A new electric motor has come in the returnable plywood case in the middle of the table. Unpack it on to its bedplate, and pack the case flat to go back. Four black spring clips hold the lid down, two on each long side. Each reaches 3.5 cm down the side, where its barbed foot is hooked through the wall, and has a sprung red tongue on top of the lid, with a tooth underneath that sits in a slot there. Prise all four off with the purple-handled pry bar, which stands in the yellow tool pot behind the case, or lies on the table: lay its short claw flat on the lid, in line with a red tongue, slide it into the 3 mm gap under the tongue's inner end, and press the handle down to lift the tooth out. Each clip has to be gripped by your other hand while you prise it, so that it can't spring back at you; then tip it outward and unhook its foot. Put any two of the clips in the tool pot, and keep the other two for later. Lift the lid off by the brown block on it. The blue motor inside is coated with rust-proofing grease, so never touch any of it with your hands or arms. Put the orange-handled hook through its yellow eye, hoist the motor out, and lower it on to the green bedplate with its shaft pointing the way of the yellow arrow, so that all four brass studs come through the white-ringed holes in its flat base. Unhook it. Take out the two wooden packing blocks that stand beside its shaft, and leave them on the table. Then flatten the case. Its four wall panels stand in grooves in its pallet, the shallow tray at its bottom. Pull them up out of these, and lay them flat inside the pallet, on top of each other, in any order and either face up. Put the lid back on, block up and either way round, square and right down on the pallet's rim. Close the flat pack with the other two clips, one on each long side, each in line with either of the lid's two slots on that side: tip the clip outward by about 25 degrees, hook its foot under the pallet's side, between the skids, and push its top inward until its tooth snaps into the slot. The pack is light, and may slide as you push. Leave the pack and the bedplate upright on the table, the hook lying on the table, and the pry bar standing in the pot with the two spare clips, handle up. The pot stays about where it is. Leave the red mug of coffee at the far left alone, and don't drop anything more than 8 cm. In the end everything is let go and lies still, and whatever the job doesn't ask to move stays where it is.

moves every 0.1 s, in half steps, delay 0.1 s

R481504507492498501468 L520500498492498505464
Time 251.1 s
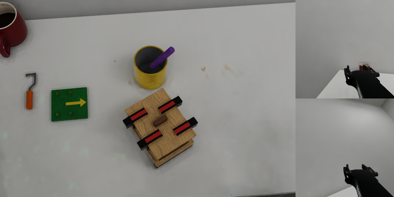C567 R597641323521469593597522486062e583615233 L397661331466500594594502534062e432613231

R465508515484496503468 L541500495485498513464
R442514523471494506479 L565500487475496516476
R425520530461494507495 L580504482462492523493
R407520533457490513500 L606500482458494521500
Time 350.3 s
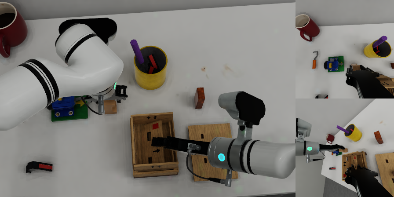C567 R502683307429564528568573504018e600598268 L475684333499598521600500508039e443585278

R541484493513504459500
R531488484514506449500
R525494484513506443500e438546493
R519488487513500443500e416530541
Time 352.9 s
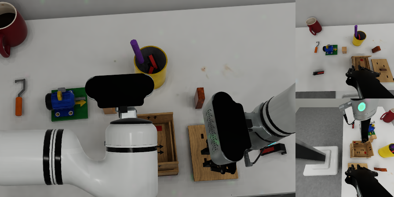C567 R526671296466594495491502600018e601574286 L489674308496594534600501509021e441589275

L500534500
L502522500
L502512500
L502504500500502498479
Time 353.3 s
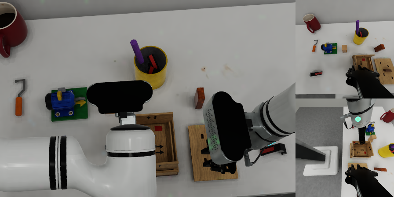C567 R526671296466594495491502600018e601573286 L489679308497594534600500509021e441591274

L502502500500502498479e496492506
L500500502500500498490
hold
hold
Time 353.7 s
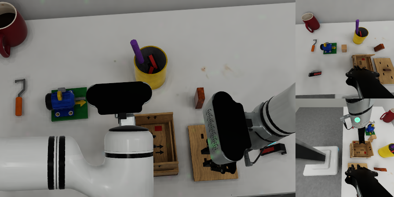C567 R526671296466594495491502600018e601573286 L490679308498594534600499509003e440590275

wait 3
L500484500
L500468500
L510476503502500480497
L518490503503500462497
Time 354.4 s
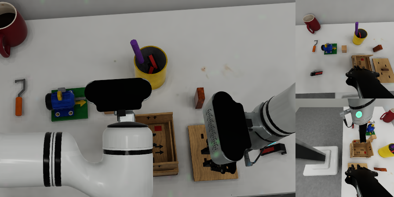C567 R526671296466594495491502600018e601573286 L491676308501594534600496508003e438590274

L512502503504498452497
L514506503504498448497
L510516501502498446497
L508520501502498446497
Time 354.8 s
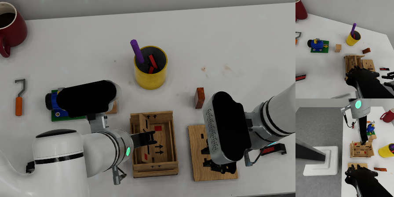C567 R526671296466594495491502600018e601573286 L496676308533587536592462506003e420591264

L502526500502496448497
L504526500504496450497
L502526504503496464497
L502524506502496476497
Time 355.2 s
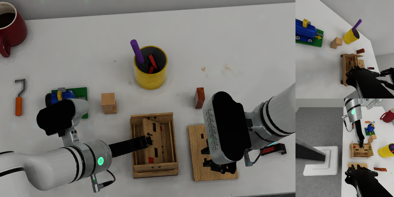C567 R526671296466594495491502600018e601573286 L498681308561570538574432506003e411593254

L506510504501498486497
L508502501
L504500500500500498515
L504500500500502500515
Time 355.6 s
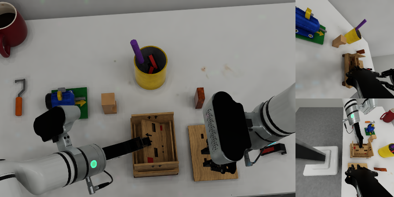C567 R526671296466594495491502600018e601573286 L498683309566564540567426506005e412593255

L504500500500500500512
L504498502
L502502496
hold
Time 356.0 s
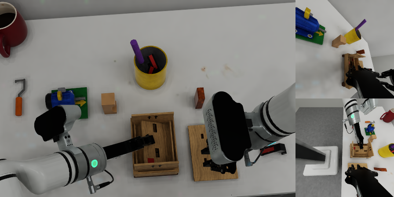C567 R526671296466594495491502600018e601573286 L498683309566564540567426506017e412593255

hold
L491490493
L479480488
L466478495510504521500
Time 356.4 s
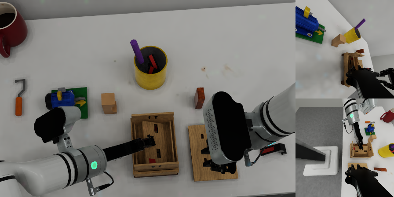C567 R526671296466594495491502600018e601573286 L498682307567563539567426506017e411593253

L462482503519508540500
L472488500522510550500
L476498504523512558500
L485492509521516558500e541526519
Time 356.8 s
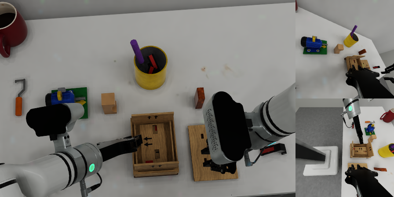C567 R526671296466594495491502600018e601573286 L490679309545577546589455489017e411597247

L485488513521520560500e546510554
L482484521517528564500
L484482521511534563500
L482480525503548556500
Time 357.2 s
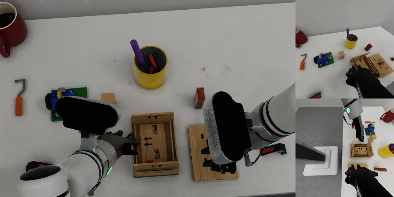C567 R526671296466594495491502600018e601573286 L485678311520585550596494472017e418597255

L478482524494558552500
R484502499 L465482531489562537500
R468502499 L469480532482566523500
R438500495502500500500 L467480531481564509500
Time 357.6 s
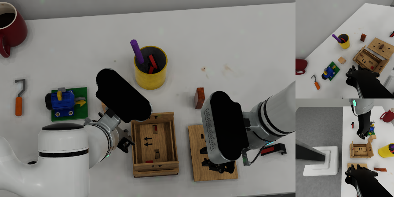C567 R523672297466594496492502600018e598575288 L481675313513593534566517427017e422582273

R420502492 L471478532482562497500
R409502487 L472486524485550493500
R447502490 L484484527493528491500
R446500492 L486488519491528491500
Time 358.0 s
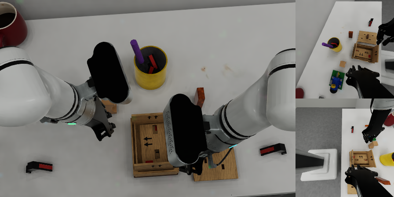C567 R509672295466594497492501600018e587578292 L477673317525595516532508406017e418569277

R466502497 L495492512493528491500
R460498493502498502500 L492496505489520489500
R468502495 L494498500489530489500
R474500494 L494500500493514493500
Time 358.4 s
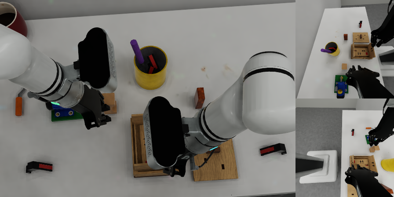C567 R502672295466594498492500600018e582579293 L475671320534594504508502400017e419570277

R490500495 L500502496
L502500496
hold
hold
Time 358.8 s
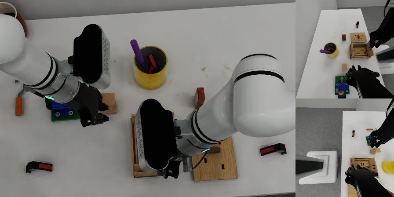C567 R501672295466594497492500600018e580580293 L475671319535594503508500400017e420572277

R498514502
R500528502
R502534498
R500534496
R500522498
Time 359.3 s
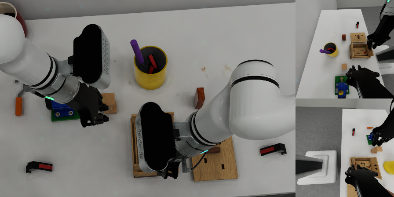C567 R501677296467594498492500600018e579582292 L475671319535594503508500400017e419572277

R500512496
R498504498500502500483
R500502498500502500483
R500500498500500500492
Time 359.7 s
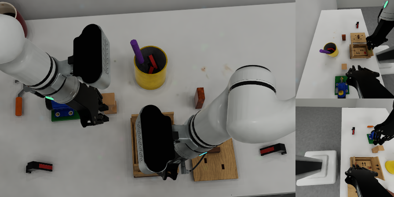C567 R501679296467594498493500600003e579583291 L475671319535594503508500400017e419572277

hold
hold
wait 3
R500490498
R500480498
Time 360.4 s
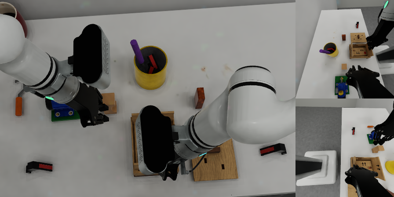C567 R501679295467594498493500600003e579583291 L475671319535594503508500400017e419572277

R500474502
R500474504
R499472508498510502498
R499468510496520506498
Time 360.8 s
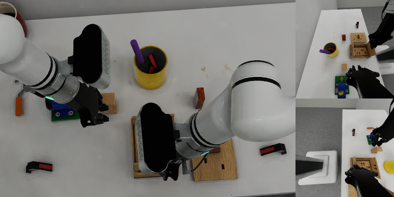C567 R501674295466594498494501600003e580582292 L475671319535594503508500400017e419572277

R503484518491548511498
R506502525487572515498
R506508525484578519498
R502506522482576523498
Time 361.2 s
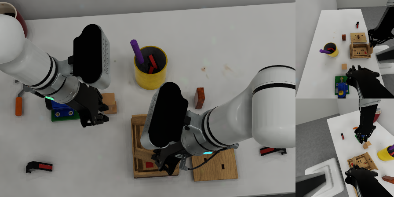C567 R501672299457590507540512591004e588587286 L475671319535594503508500400017e419572277

R500508520478576526498
R500508520476576528498
R501508518474572530498 L516502501
R501506518473572532498 L532502503
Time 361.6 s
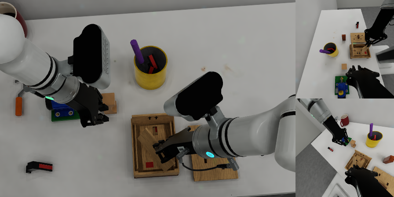C567 R501673304447583518576537553004e595598271 L476671319535594503509499400017e421572277

R502508520471570534498 L562502505
R499508518471568536498 L582502509500502502500
R503524516479544534498 L592500509
R501538510487518533498 L592502505
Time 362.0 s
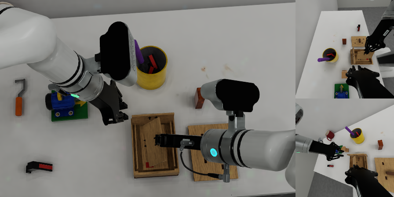C567 R501676307437572528577563509004e598605257 L489671321534594502509499400017e429573281

R513542513494508524498 L572502502
R515534517499506516498 L556502502
R507518515499504510498 L526502502
R509506517 L510500499
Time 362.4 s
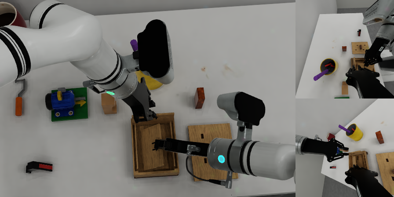C567 R502683307429564528568573505003e601603259 L500672321535594502508499400017e438574283

R505500510500502498516
R502500504500500498516
R500500500502500500512
hold
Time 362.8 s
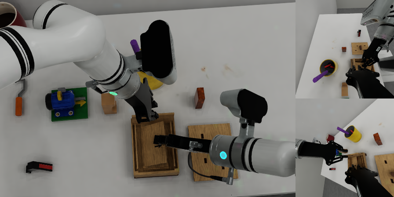C567 R502683308429565528568573504017e601602261 L500672321535594502508499400017e439574283

R502500504
hold
hold
R510490495
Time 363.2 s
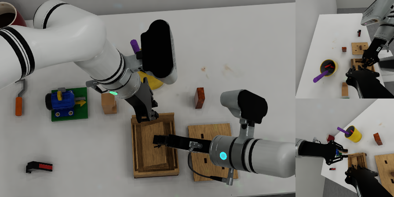C567 R503683309429564529568573505018e601601261 L500672322534594502508499400017e439574283

R523480490
R533492491502488496509
R528492496506478498509
R539486511510470503506e505516460
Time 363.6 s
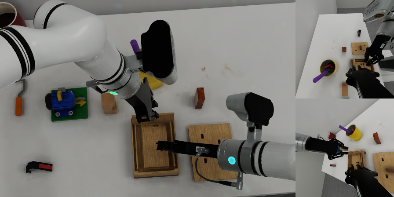C567 R506681306428565525569572512023e604599262 L500672321534594502508499400017e439574283

R541490495515452507500e485534461
R540502479517440507500
R537500489526436506500
R538498497536434507500
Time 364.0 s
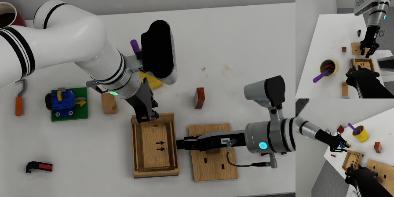C567 R517680306420560504553566553026e601601262 L500672321534594502508499400017e439574283

R542500497544436502500
R544500498550440498500
R550502502555444490500
R556504504558450483500
